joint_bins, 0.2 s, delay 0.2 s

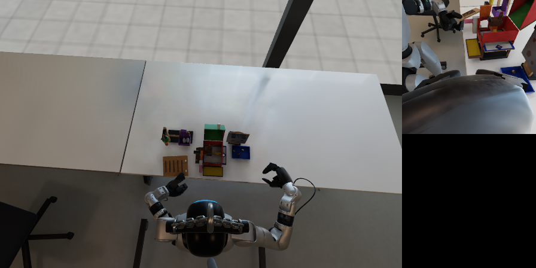R joints 12 -55 -34 -9 11 21 47, 236 -277 184, 12 86 -49, 99 -14 -2, 21, tips -29 67 133, -28 92 125, -56 38 53. L joints -7 3 40 11 -78 92 25, 253 109 85, 76 -48 44, 34 -28 -90, 4, tips 27 78 124, 27 89 121, 58 42 50. Camera 26 15 1137, 40 1 -92, 3 -100 0

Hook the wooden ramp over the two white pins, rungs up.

128 128 128 128 128 128 128 74 128 128 128 128 128 128 128 128 128 123 131 121 146 121 125 130 0 128 128 128 128 128 128 128 128 128
